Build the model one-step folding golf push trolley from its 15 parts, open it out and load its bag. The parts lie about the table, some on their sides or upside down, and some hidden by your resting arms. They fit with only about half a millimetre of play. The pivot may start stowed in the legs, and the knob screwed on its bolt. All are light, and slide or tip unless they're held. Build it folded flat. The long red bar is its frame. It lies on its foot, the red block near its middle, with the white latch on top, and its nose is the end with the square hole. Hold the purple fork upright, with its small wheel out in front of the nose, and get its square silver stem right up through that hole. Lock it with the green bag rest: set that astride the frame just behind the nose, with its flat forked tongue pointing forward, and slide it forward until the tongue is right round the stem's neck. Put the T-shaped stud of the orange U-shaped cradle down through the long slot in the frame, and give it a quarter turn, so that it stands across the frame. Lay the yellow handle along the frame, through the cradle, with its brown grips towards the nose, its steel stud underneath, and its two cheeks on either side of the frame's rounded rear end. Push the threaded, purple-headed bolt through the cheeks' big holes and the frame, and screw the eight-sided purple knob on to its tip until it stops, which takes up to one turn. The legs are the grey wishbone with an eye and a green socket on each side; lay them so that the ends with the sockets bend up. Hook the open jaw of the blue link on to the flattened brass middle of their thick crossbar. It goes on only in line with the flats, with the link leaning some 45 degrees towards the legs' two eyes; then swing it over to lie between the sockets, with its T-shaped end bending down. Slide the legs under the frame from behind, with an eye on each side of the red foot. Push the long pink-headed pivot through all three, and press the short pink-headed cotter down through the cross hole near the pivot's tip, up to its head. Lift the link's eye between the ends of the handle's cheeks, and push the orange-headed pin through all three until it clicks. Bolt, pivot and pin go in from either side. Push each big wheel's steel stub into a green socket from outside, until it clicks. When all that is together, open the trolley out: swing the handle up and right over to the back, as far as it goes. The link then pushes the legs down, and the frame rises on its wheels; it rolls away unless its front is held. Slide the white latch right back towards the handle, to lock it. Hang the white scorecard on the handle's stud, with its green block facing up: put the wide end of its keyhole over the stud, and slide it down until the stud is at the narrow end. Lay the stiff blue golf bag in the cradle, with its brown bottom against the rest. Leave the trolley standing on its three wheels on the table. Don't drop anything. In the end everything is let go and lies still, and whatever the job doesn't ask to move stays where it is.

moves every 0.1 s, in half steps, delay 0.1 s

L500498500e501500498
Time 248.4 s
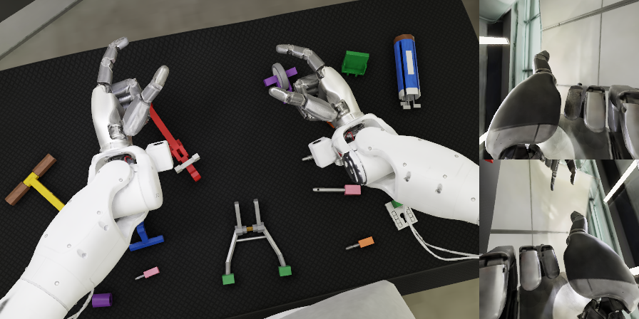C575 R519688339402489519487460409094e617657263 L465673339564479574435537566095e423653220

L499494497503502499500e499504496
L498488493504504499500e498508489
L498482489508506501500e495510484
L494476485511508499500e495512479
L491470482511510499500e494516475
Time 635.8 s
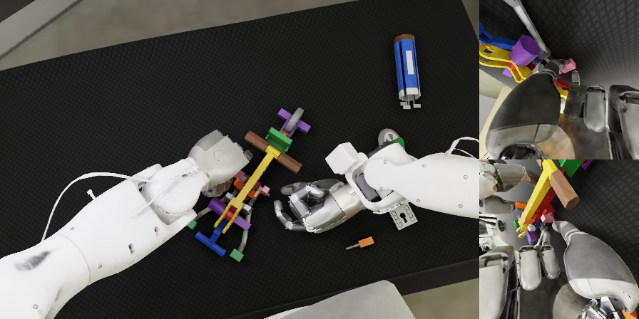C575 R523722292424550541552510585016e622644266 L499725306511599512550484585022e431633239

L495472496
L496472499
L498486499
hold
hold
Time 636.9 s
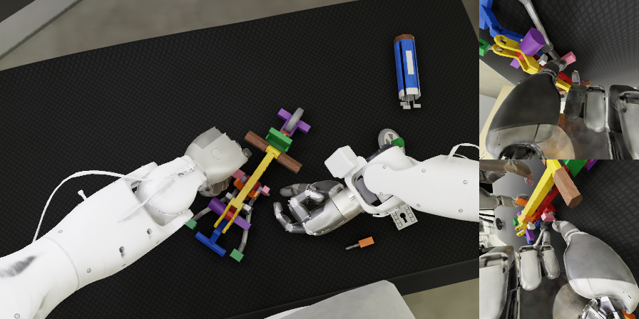C575 R523722290422547542548501588016e624645265 L498720305511599512550484585022e429630237

R497502490527486501500e509516486
R497500490532484500500e512518483
R496498494536486500500e513518481
R497494497537486502500e515516480
R498490499539486503500e515516480
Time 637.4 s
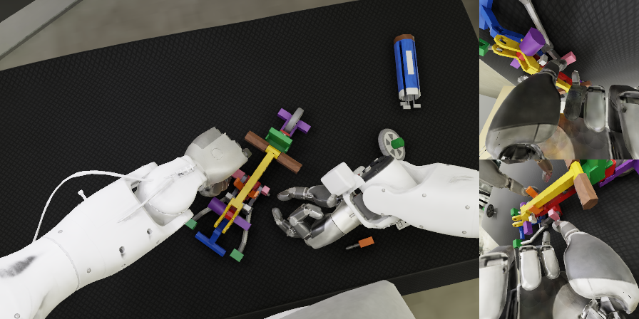C575 R522722289416533543535473590016e627649260 L498720305511599512550484585022e429630237

R497488503540488501500e513514479
R498486506540488501500e513514479
R498482506537488502500e513512479
R500482506535490504500e513510481
R500484506531492502500e512506485
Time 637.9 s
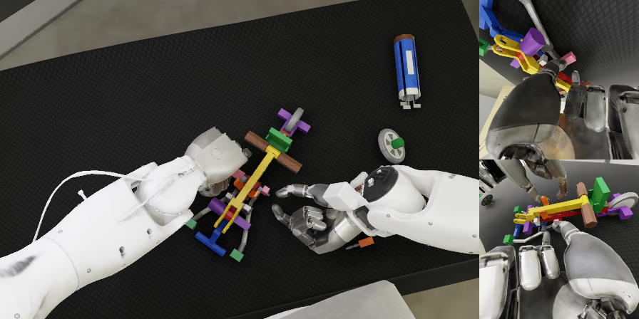C575 R521718290410515542526442577016e630653255 L498720305511599512550484585022e429630237

R500486506525494500500e508506488
R501488504519496500500e506504489
R499492502510498501500e504502493
Re501500498
hold
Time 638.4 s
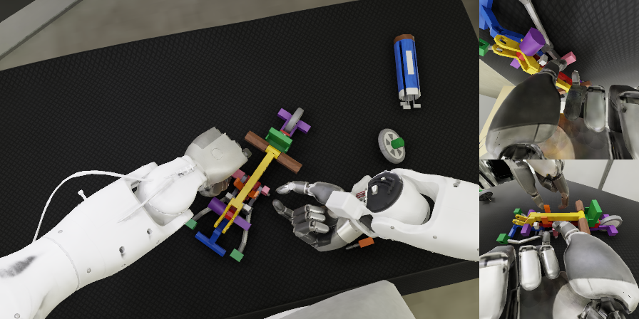C575 R521715291409509540523431569016e632654253 L498720305511599512550484585022e429630237

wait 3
Re500500500
R502498501504500501500e501500498
R501498503506498500500e501502496
R501498503509498499500e501504496
R499496502513496500500e502504494
R501494504516496501500e503506492
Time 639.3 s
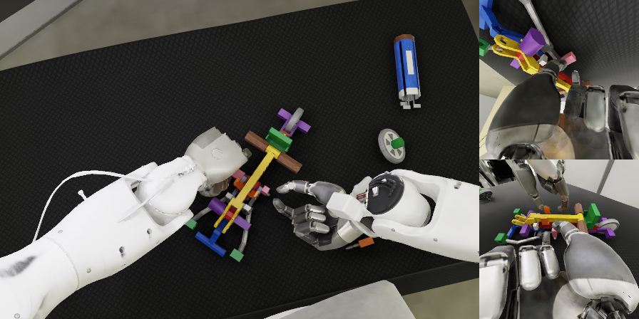C575 R521714292408506539522427564016e632654252 L498720305511599512550484585022e429630237

R501494504520496503500e503506491
R501494504523494501500e504506489
R501490504523494500500e505508487
R501488503525494500500e506508487
R501488503529492502500e507506486
